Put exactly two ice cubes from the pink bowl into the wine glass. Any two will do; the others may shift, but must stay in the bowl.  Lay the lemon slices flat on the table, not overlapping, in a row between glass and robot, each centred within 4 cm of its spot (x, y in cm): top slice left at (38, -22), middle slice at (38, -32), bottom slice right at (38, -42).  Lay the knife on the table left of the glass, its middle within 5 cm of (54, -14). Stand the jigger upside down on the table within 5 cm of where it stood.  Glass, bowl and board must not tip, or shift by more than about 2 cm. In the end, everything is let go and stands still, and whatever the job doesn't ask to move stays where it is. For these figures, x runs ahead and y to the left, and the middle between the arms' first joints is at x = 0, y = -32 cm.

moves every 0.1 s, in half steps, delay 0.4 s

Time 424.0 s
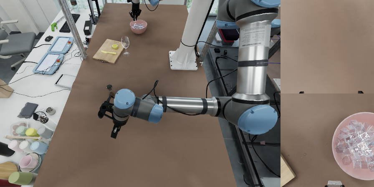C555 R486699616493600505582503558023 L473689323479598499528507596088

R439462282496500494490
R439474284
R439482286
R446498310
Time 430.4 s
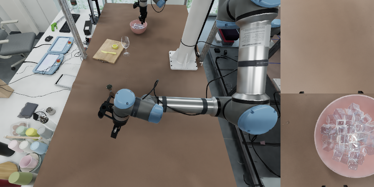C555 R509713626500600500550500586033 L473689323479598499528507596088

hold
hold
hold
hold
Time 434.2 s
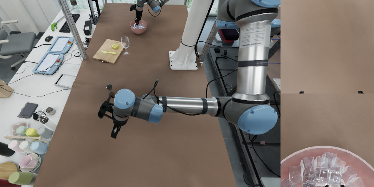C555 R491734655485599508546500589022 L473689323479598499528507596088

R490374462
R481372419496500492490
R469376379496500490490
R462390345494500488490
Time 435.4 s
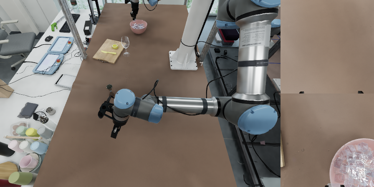C555 R484702625492600504546500589022 L473689323479598499528507596088

R449462286496500492490
R449472284498500494490
R449482282
R449490288
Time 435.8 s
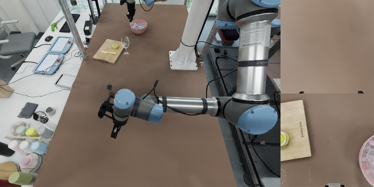C555 R477694601497600501546500589022 L473689323479598499528507596088

R449498292
R459522326
R466544357
R478558403
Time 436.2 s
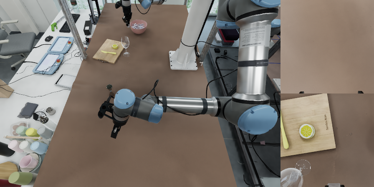C555 R471690575500600500546500589022 L473689323479598499528507596088

R487566438
R495564464
R497560480
R500544490
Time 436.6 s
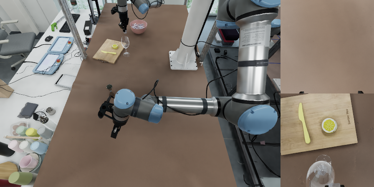C555 R465692554500600500546500589022 L473689323479598499528507596088

R502530494
R502520498
R502512500
R502508500
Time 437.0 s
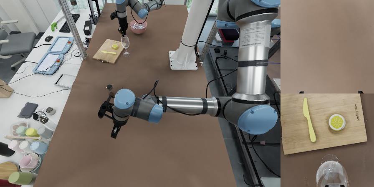C555 R464699548500600500546500589022 L473689323479598499528507596088

R502506500
hold
hold
hold
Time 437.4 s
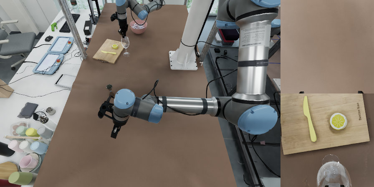C555 R464702548500600500546500589022 L473689323479598499528507596088

hold
hold
R500498500500500500540
R498498500500500500540
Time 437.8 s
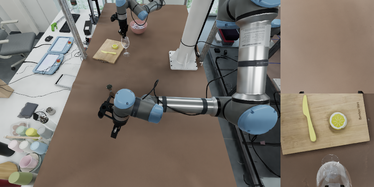C555 R464703548500600500546500589022 L473689323479598499528507596088

R500498500500500500540
R500498500500500500540
R498484500500500500540
R498472500500498500538
R486470505500494502522
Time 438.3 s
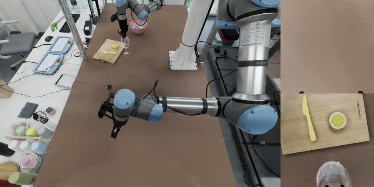C555 R464703548500600500546500589024 L473689323479598499528507596088

R476474507500490504517
R453508516500480508516
R433542527500470510507
R408586548503458514500
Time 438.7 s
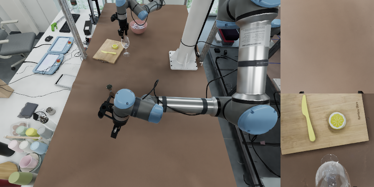C555 R464702548501600500546499589063 L473689323479598499528507596088

R393620568503448518500
R390644591505442520500
R392656607505436522500
R408648610505440520500
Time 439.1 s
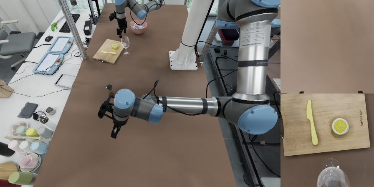C555 R460702549498600500539500592080 L473689323479598499528507596088

R422636609505446518500
R446612586503460514500
R465592564502474510500
R480562539502484506500
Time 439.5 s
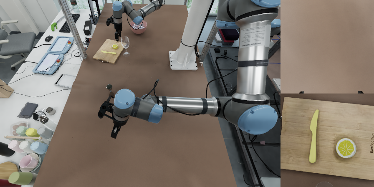C555 R447718559490600500517501599080 L473689323479598499528507596088

R489540522500492504500
R496522512
R500514506
R500508504
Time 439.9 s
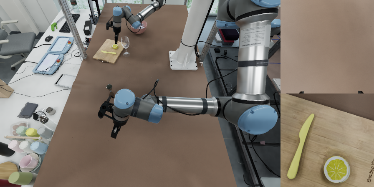C555 R440732569484599499498500600080 L473689323479598499528507596088

R500506502
hold
hold
hold
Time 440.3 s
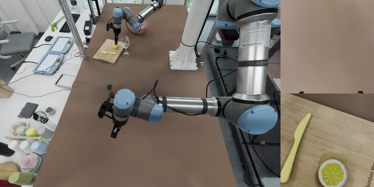C555 R439735571483598499496500600080 L473689323479598499528507596088

hold
hold
hold
R490506498
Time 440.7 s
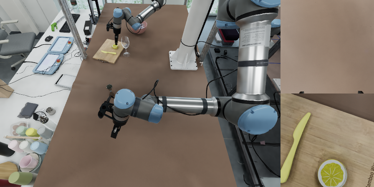C555 R439736571483598499496500600080 L473689323479598499528507596088

R480512495
R462532492
R447546486
R453550488
R464548491
R476534495
R486520497
R492510494
